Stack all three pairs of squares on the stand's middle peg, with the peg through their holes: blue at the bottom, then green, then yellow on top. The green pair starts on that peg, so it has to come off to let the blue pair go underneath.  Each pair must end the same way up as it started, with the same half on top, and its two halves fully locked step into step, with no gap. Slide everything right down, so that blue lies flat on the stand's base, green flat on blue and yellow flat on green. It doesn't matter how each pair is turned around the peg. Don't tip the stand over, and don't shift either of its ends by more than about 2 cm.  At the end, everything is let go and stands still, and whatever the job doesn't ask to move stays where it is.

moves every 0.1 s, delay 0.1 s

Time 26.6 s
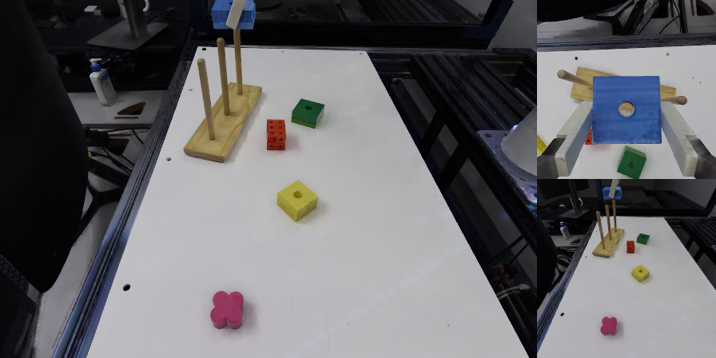C546 R483551397460591504507499600069e612443372

R483501498498511502490
R488507500498505502490
R490509501499502502490
R490508500
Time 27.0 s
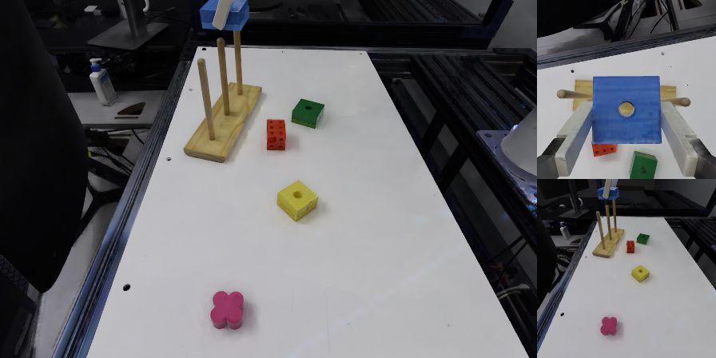C546 R480552397460591508519499598069e609444373

R490506499
R491504498
R491503498
R491503498
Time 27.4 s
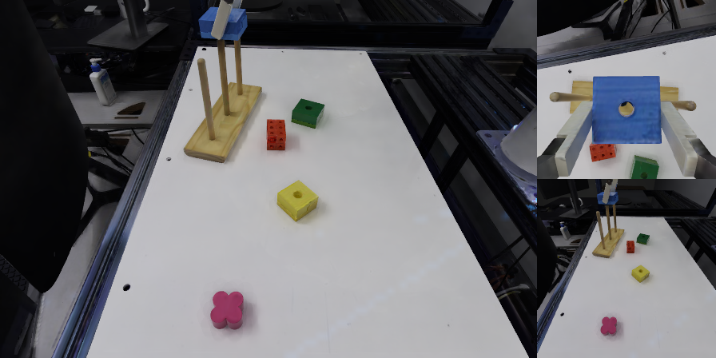C546 R479556397460591508519500598069e607445375

R492500498
R493498498
R494495499
R494494499
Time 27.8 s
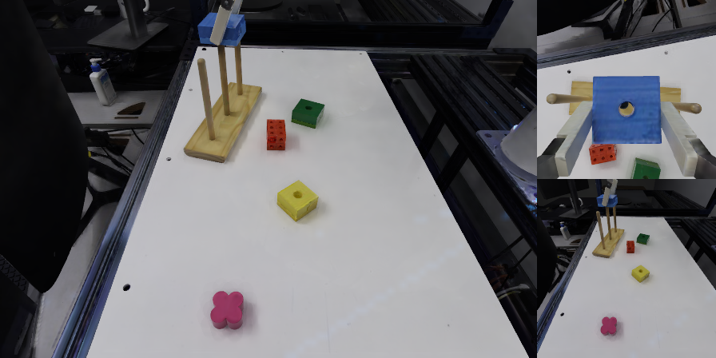C546 R478558397460591508519500598069e605446376

R494493499
R495493499
R496494499
R498496499
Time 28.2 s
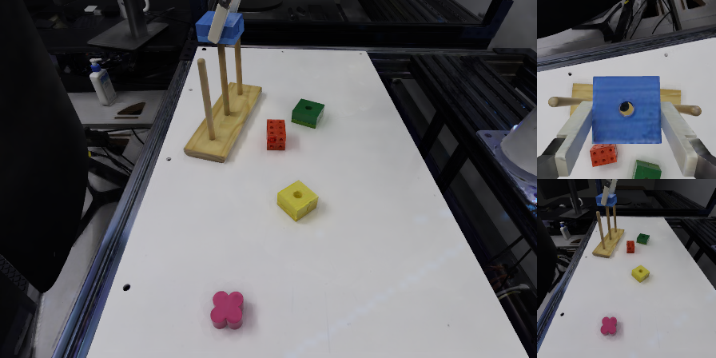C546 R477557397459591508519500598069e605446376

R499498500
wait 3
R501503500
R501506499
R501510499
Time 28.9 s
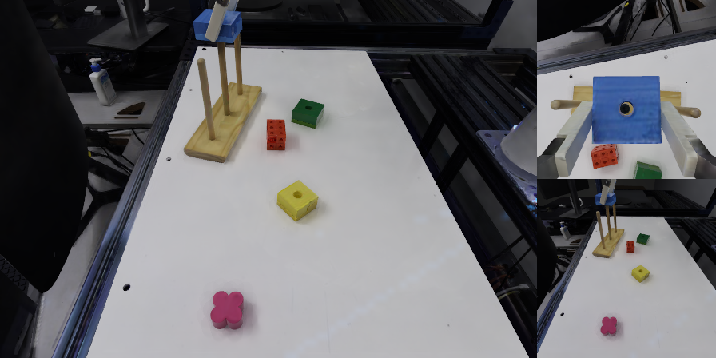C546 R476557397458591508520500598069e605446376

R501514499
R501517499
R502518499
R502526499
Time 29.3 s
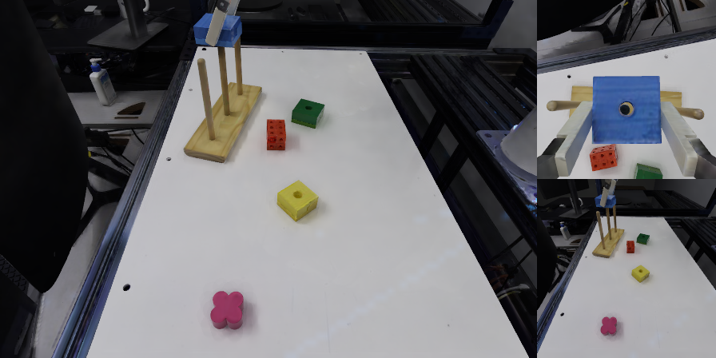C546 R476559397458590509520500598069e604447377

R504535500
R504543501
R503547501
R502548500
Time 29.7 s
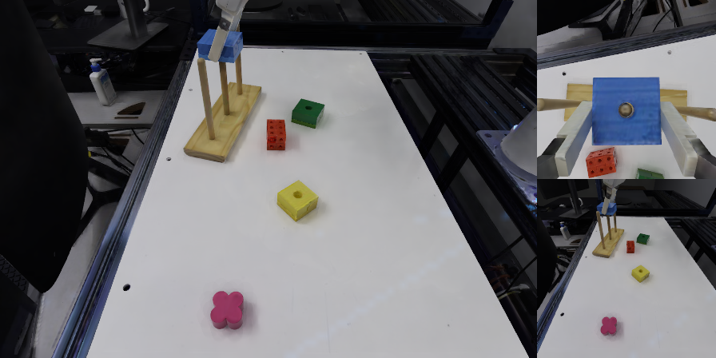C546 R476568397458590509520499598069e600449379

R502547500
R502545499
R502544500
R501531500
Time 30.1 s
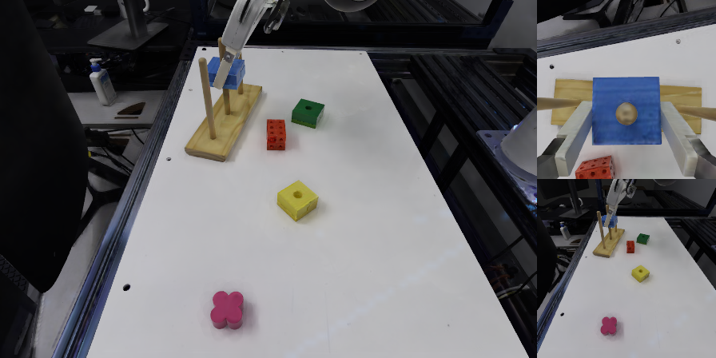C546 R477581397458590508519500598069e593454382

R500528501
R499525501
R499524501
R499518501
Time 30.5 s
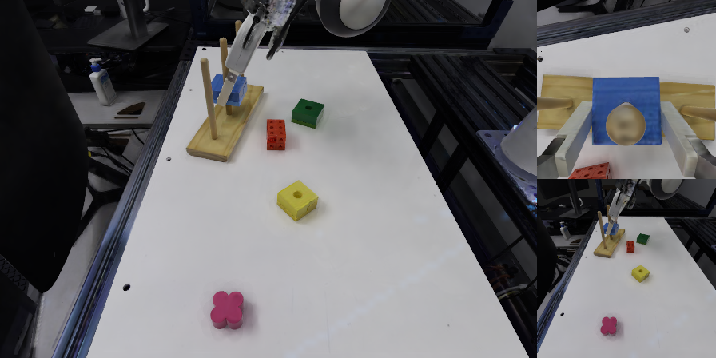C546 R478590396459591508519500598069e588458382

R498517501
R498515502
R498513502
R498512502
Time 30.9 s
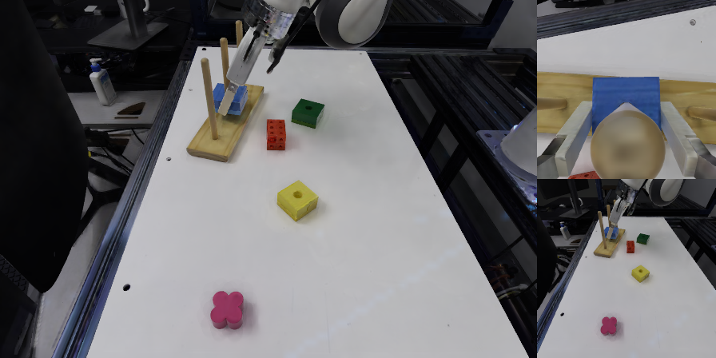C546 R478595396459591508519500598069e584461382

R498512502
R498511502
R499512502
R499509501
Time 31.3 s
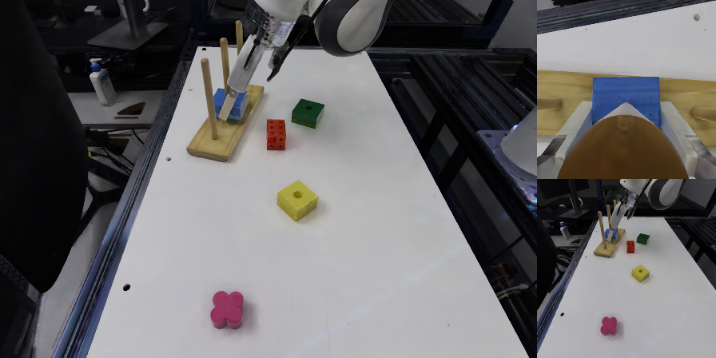C546 R478598397459591508519500598069e582463382

R499507501
R498504501
R498502502
R498501502
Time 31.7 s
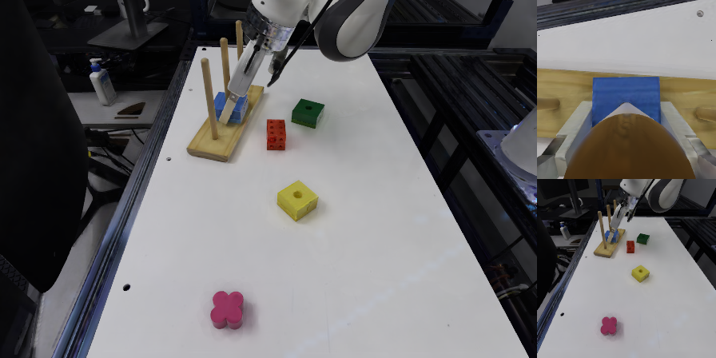C546 R478600396459591508519500598069e581464382

R499501502
R500501502
hold
hold
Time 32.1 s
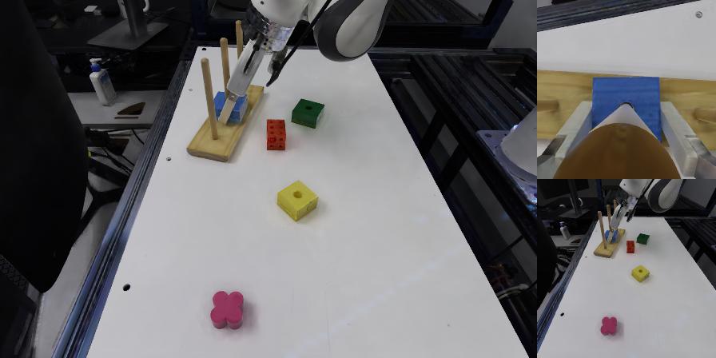C546 R478600397459591508519500598069e581464382

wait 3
R500500500500500500514
R500500500500500500508
R500500500500500500507
hold
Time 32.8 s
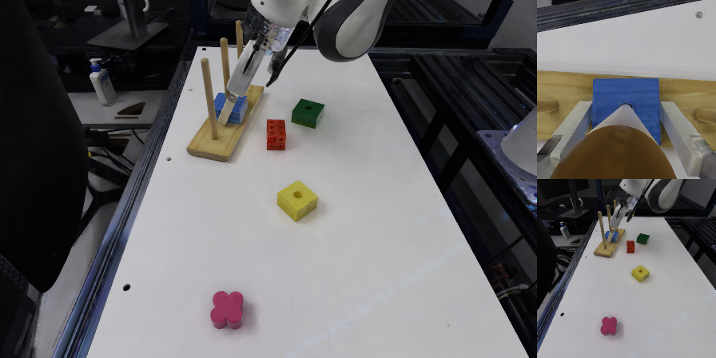C546 R477600397458591508519500598076e581464382

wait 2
R509484499
R516468497
R524458497500496499500
R533453497500492499500
R543464502502483497500
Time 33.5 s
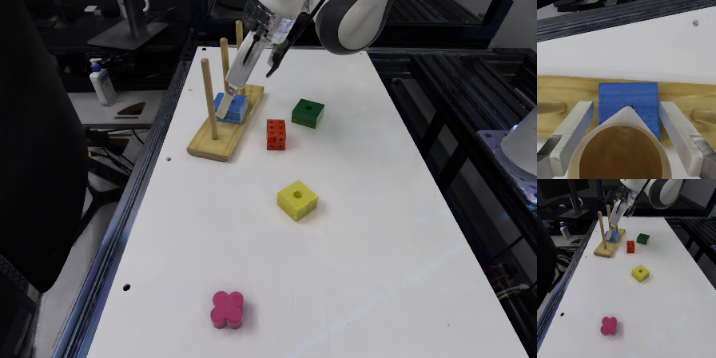C546 R477594396456590506519502598076e585461384

R549478507503477497500
R549492509503474497500
R546500508502473497500
R542502505501472497500
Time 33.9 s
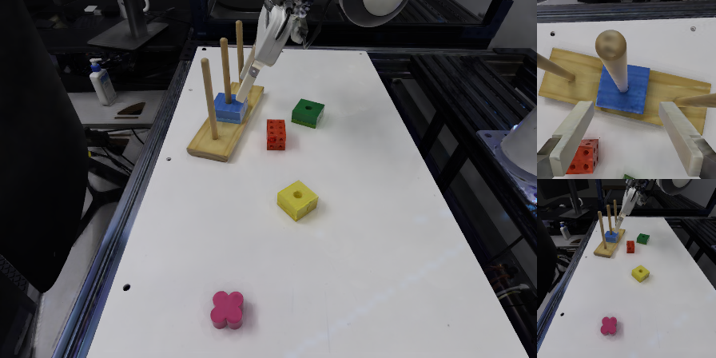C546 R487587398456590499499501600076e597456394

R537503502501471498500
R533504500500470499500
R531505499499470499500
R530505498499469499500
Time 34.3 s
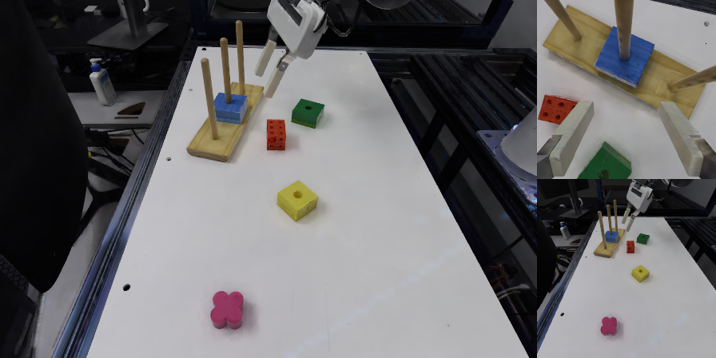C546 R498587402459591490473499596076e609457406

R529504497498469499500e540520541
R529503496498469500500e539520537
R529502495498469500500
R530501494498470500500
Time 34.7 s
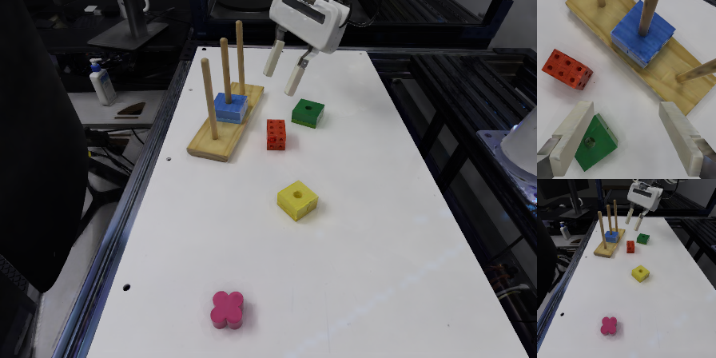C546 R506588405464591480447498585076e621462418

R530500494497470500500
R530499495497469500500
R529498496497469500500
R532496498497470501500
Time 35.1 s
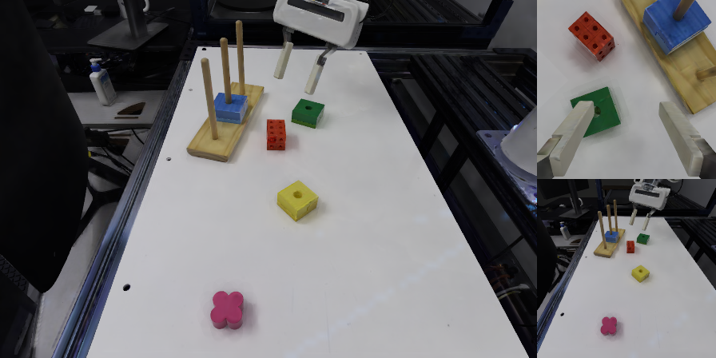C546 R515590406472592471427499568076e630466425

R534495499497473501500
R534494499497476501500
R524500494498483501500
R514506488498488501500
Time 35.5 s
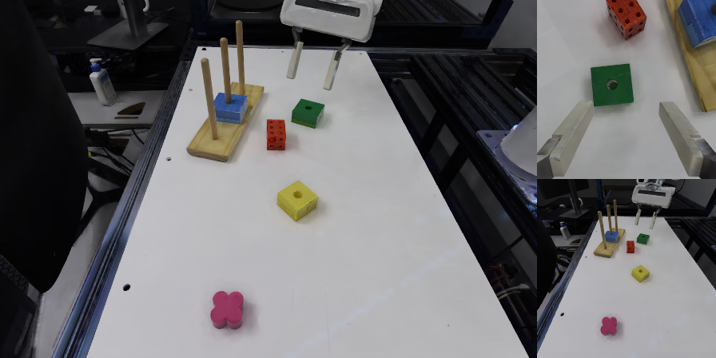C546 R524590410480591465414500550076e638471429

R507510482498491501500
R505512479498492500500
R503512480498493500500
R502510482498494500500
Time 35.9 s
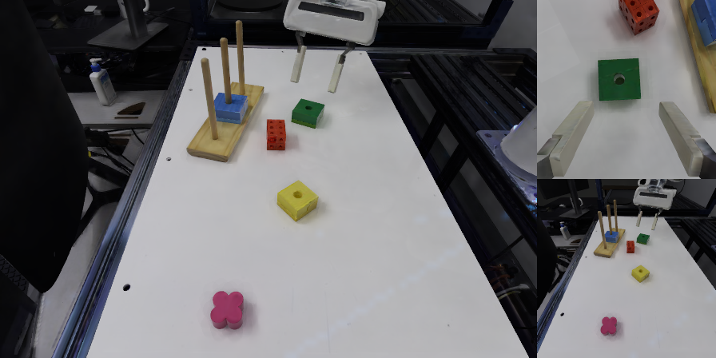C546 R526593409481591464411500546076e640473430

R500509483499495501500
R500509485499495501500
R500508485499495501500
R500506486499496501500
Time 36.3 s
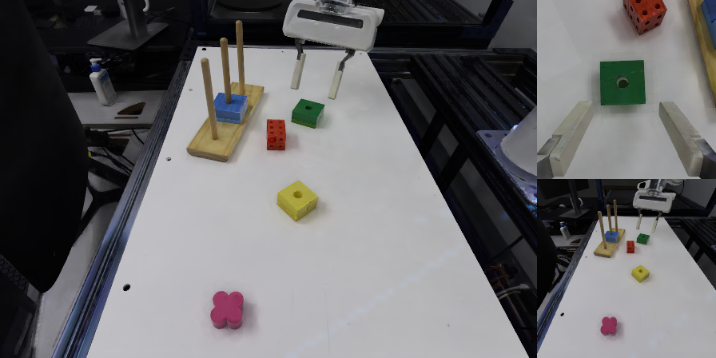C546 R526596407482591463411501545076e638474431

R500503487499496501500
R500501488499496501500
R500499489498496501500
R500499489498497501500
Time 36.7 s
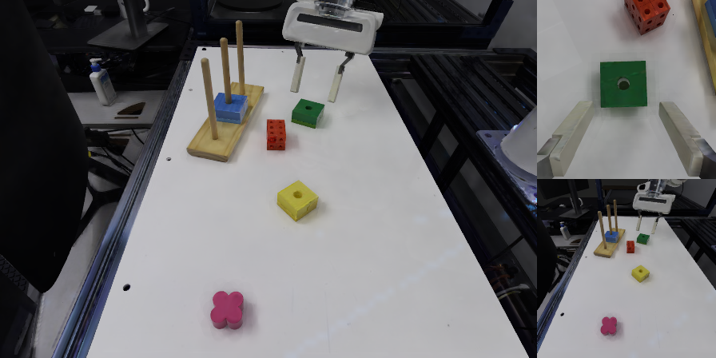C546 R526597407482591463410501544076e637474431

R500499489498497501500
R501499490499497501500
R501499491499497501500
R501499494
R501498497
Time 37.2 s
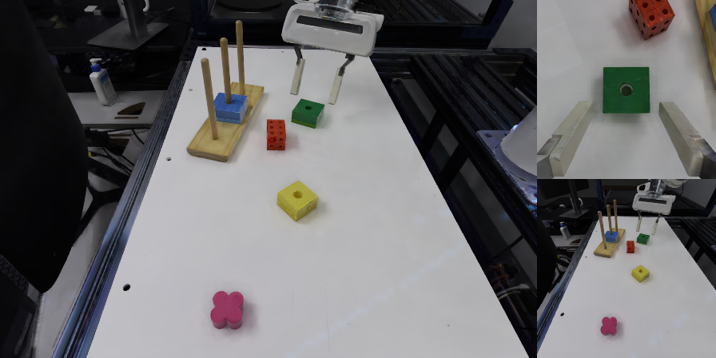C546 R526597404483591462409500542076e637475432

R500498499
hold
hold
hold
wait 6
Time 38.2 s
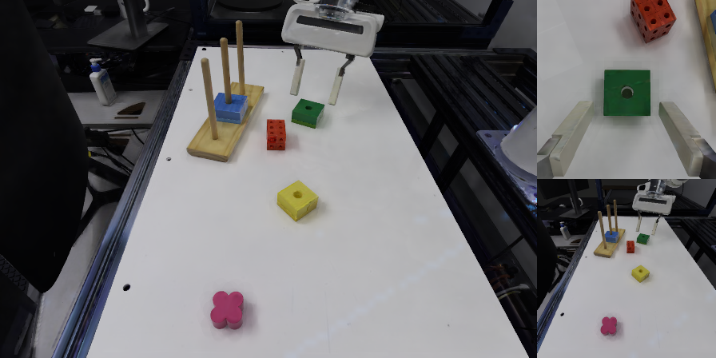C546 R526597404482591462409500541076e637475432

hold
hold
hold
hold
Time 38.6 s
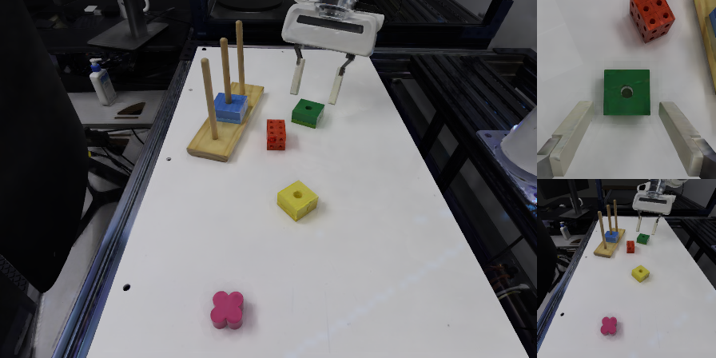C546 R526597404482591461409500542076e637475432

R500507497
R498513495
R497517494
R496520494
R494519494
R493517494
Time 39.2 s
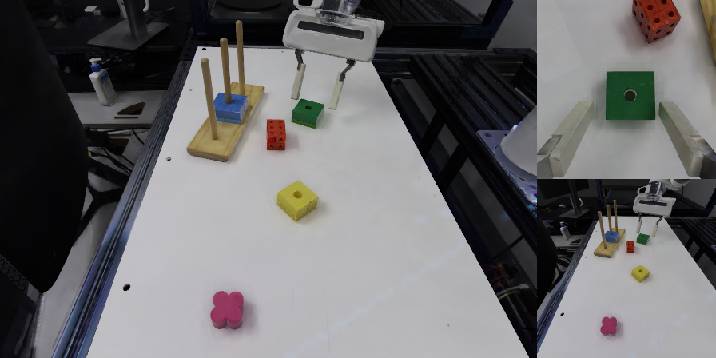C546 R526599402482590461409500542076e635475432

R493516496
R493516497
R493516498
R493515498
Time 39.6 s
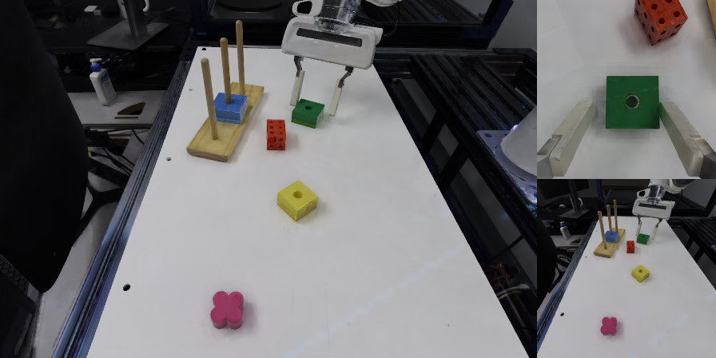C546 R526602400482590460409501542076e633476432

R493513499
R493510501
R493509502
R493508502
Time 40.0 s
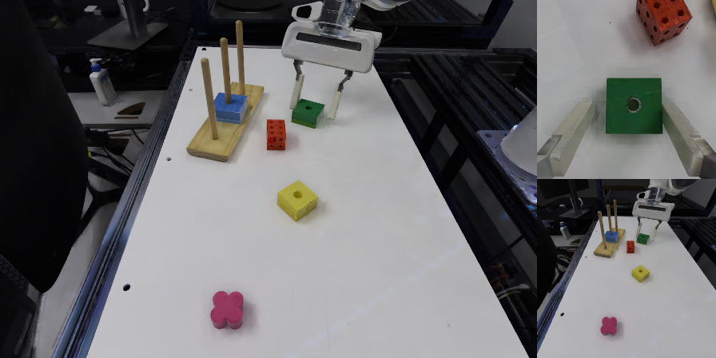C546 R526604399482590460409501542076e631476432

R493508502
R493507502
R494505501
R496503501
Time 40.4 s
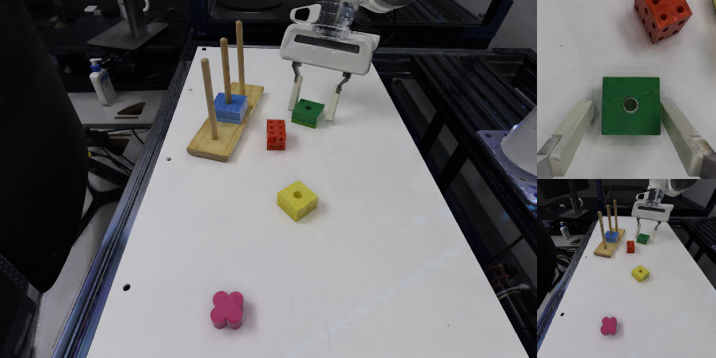C546 R525605400483590461409500541076e630478433

R499501501
hold
R502499501
R502499501
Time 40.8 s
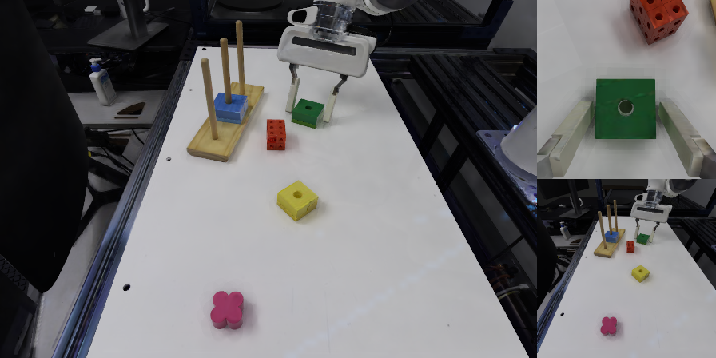C546 R523606400482590461409500542076e629479434

R502499501
R502499501
R502499501
R502499501
R502499501
R502499501
R502499501
R502499501
R502499501
R502499501
R502499501
R502499501
R502499500
R502499500
R502499500
R502499500
R502499499
R502500499
R502500499
hold
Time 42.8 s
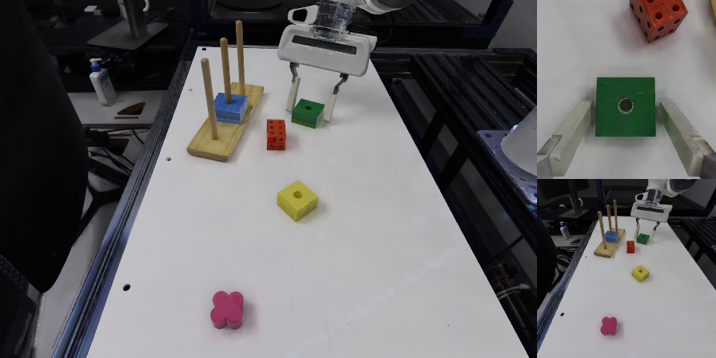C546 R524606400482591462409500542076e630479433

hold
hold
hold
hold
R500500499500500500460
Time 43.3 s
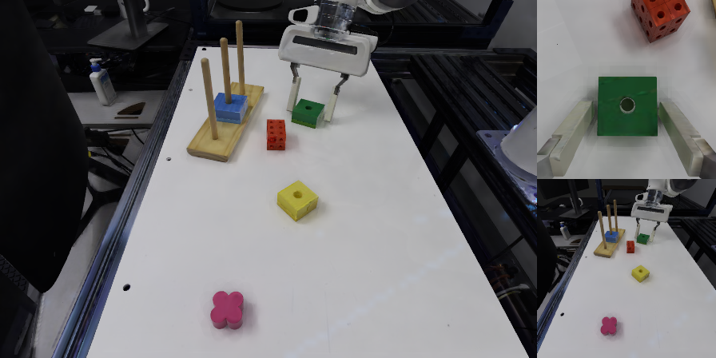C546 R524606400483591462409500542076e630478433

R500500499500500500460
R500500499500500500460
R500500500500500500460
R499500500500500500460
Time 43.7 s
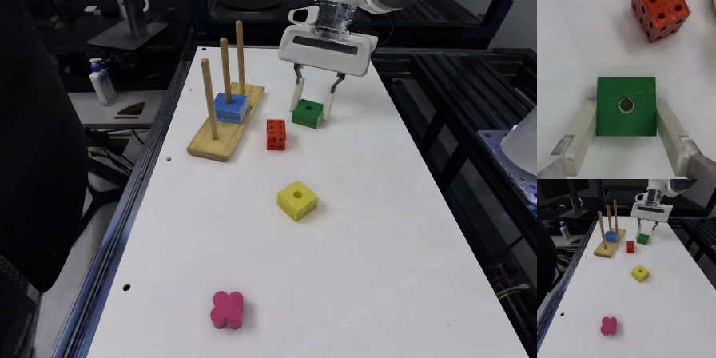C546 R524606400483591462409500541059e630478433

R499500500500500500460
R499484501
R498467501
R491458506500507500490
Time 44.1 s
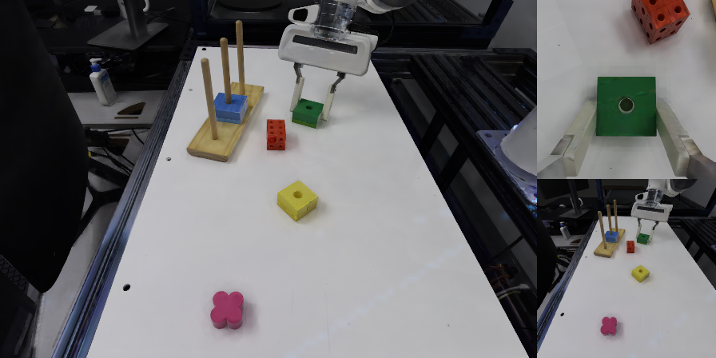C546 R524604400483591462409500541059e630478433

R486455510499514500490
R481459509499520499490
R478462506499524499490
R475464502499526500490
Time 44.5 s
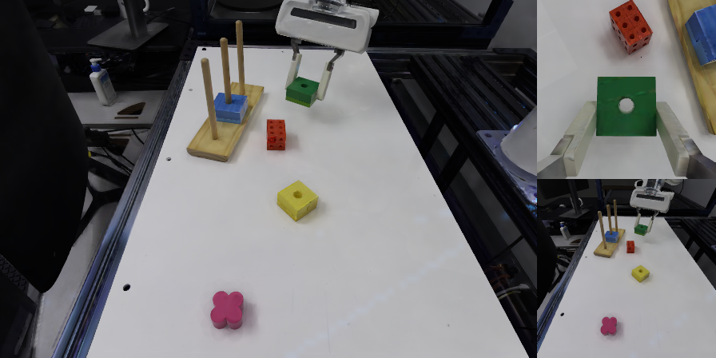C546 R519592403478591464415500552059e634473430

R473464500499527501490
R474465500500527501490
R474465502500527501490e486462461
R474464503500528501490
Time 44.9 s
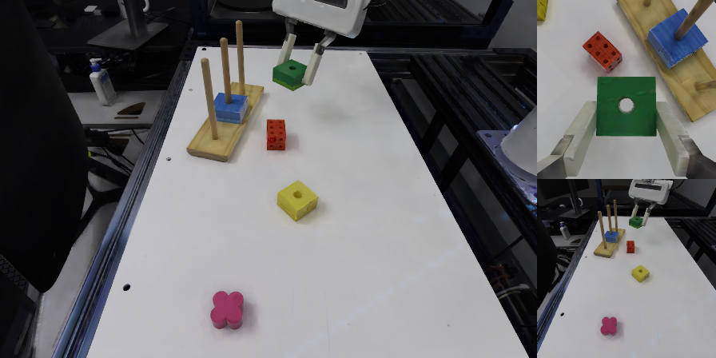C546 R512582402470591470431501572059e633465423

R473464504501528501490
R472463504502528500490
R472463504502528501490
R470462504502528501490
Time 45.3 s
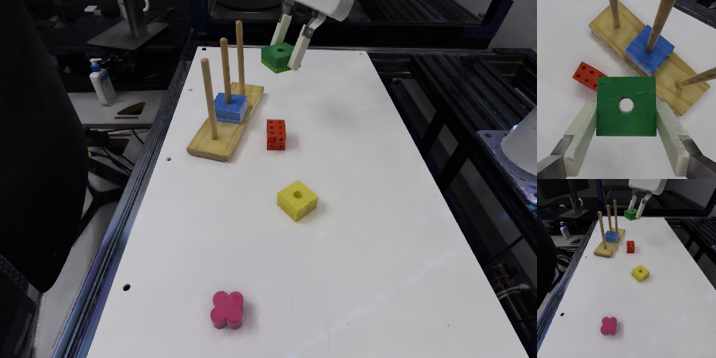C546 R506572401464591478452502588059e629456413

R469462504502528502490
R467462505502528502490
R464460506502528502490
R458457505502529503490
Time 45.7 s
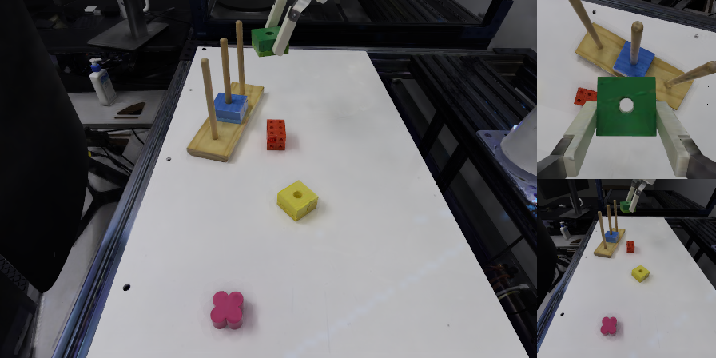C546 R500564399462592489477502597059e625448400

R452453503502528503490
R448458499503527504490
R449464497503524503490
R453470497502520503490
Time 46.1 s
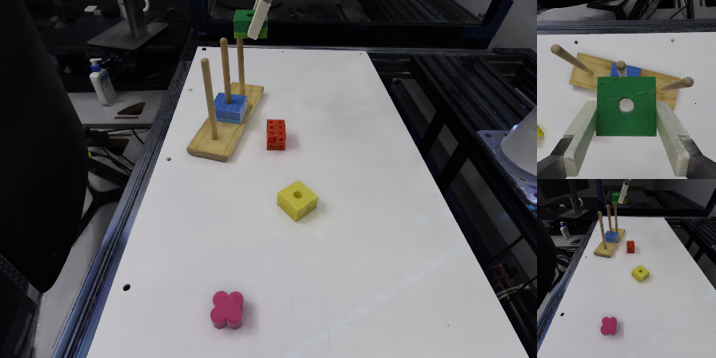C546 R490556398460592501504501600059e619444386

R465475500501513503490
R475488505500507502490
R483500509500504502490
R486507509
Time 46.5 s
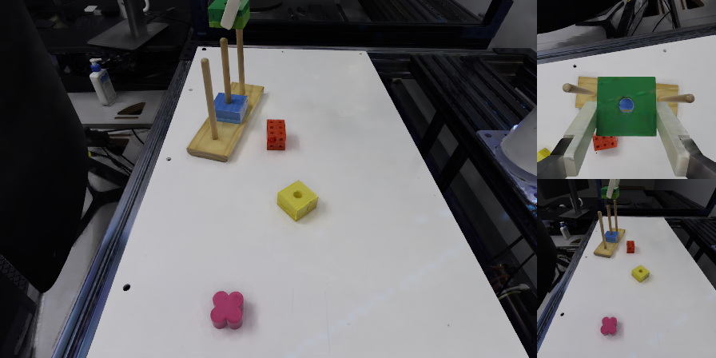C546 R483552395460591508517499598059e614444380

R485509504
R483509500497500502490
R482509498496499502490
R480508499496499503490
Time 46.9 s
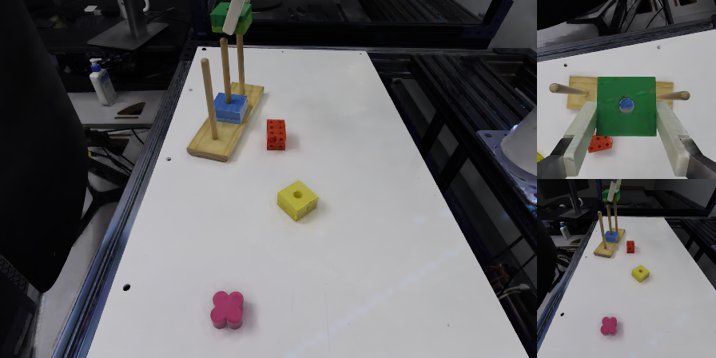C546 R483555397461591512520496598059e612444381

R480508499496499503490
R480507500496499503490
R481505500496499503490
R481502500496499504490
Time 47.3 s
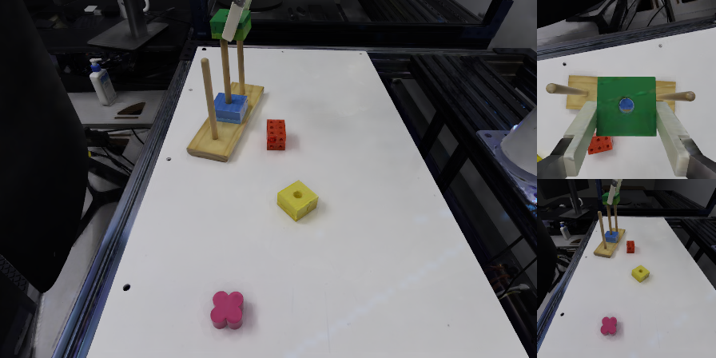C546 R483557397462592511520496598059e611445383

R482500500497499504490
R482499500497499504490
R483499500497499503490
R483499500497499503490
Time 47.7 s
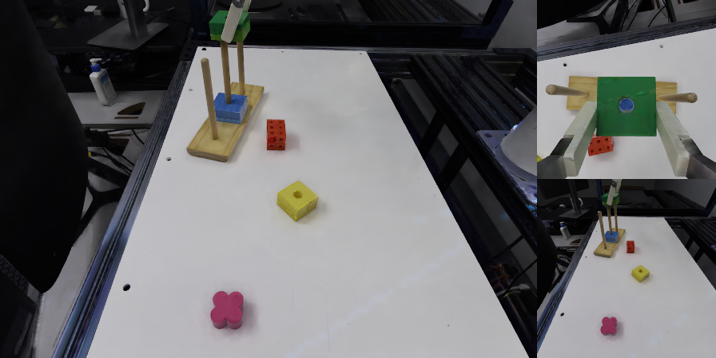C546 R482557397461592511519497598059e610446384

R485501500497499503490
R489502500497499502490
R494503499
R498501500
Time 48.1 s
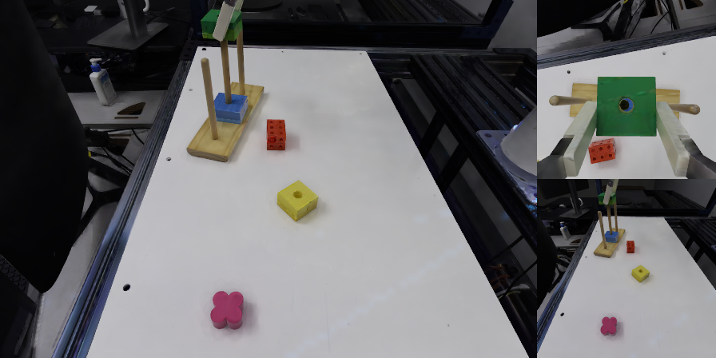C546 R479557397459591508519500598059e609447386

hold
R501497500
R502497500
R503497500
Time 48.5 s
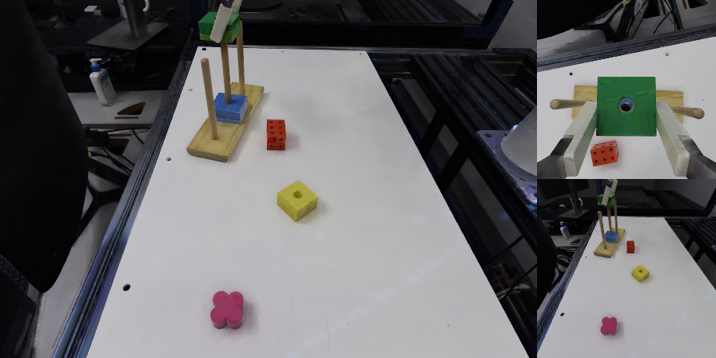C546 R478558397458591506519502598059e608448388

R503498501
R503498501
R503498501
R503498501
R503498501
R504499501
R504500501
R504501500
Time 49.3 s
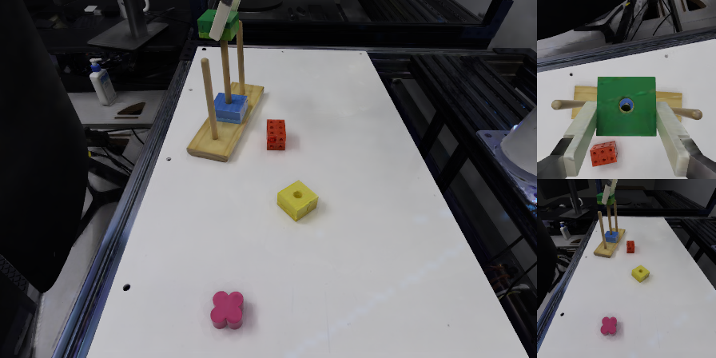C546 R477557397458590507518500598059e608448388

R503502500
R502502501
hold
hold
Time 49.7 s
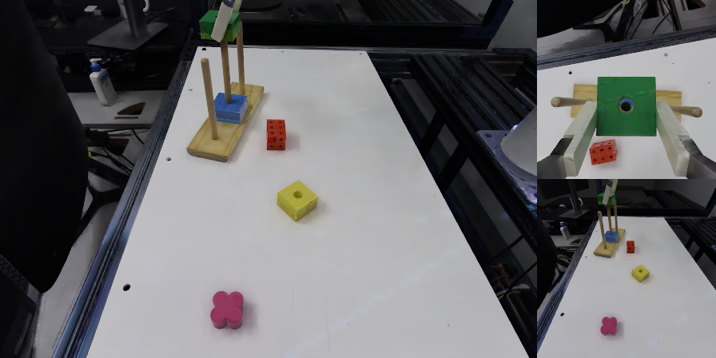C546 R478557397459591508518500598059e609447387

hold
hold
hold
hold
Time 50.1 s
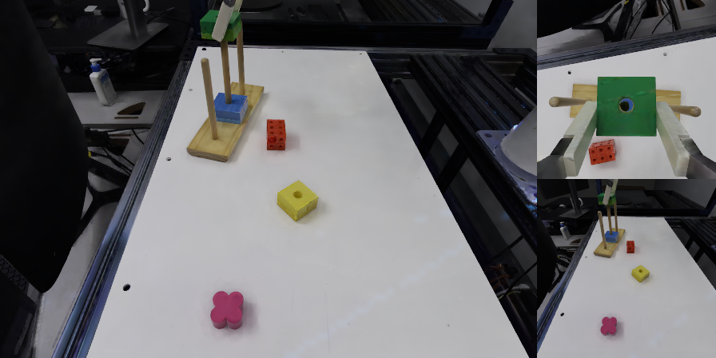C546 R478557397459591508518500598059e609447387

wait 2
R501503498
R501506497
R501509497
R500512498
R498514499
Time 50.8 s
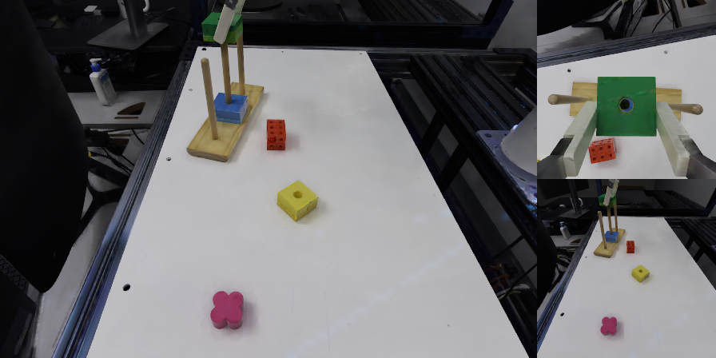C546 R479559397459591508518500598059e609447387

R496515499
R497526498
R498537498
R500548498
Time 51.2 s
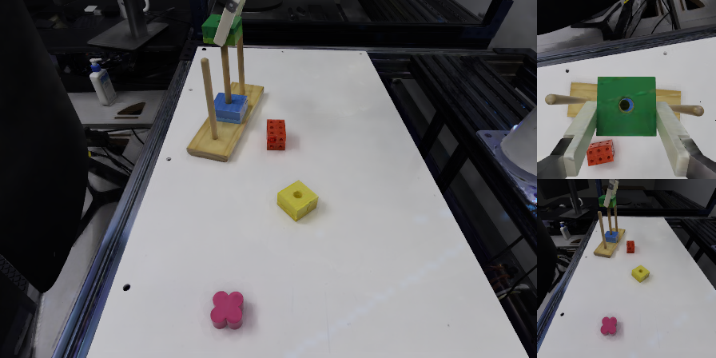C546 R479560397458590509518498598059e607448387

R499554498497501500490
R497555497497501500490
R495553496497501500490
R494539495
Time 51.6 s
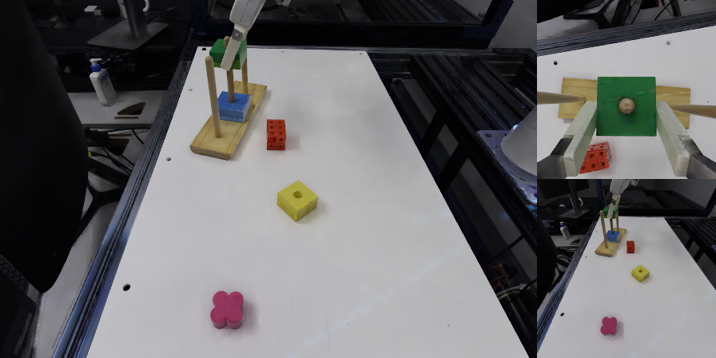C546 R481573398459591509518498598059e603451391

R492535496
R491531496
R491531496
R492525495
